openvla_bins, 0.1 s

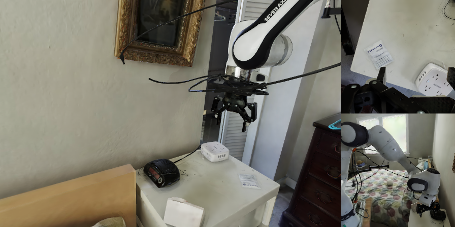R 213 52 715, -4 95 32, -80 -23 56, 89. Camera 492, 3 -94 -33

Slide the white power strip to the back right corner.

128 128 128 128 128 128 255
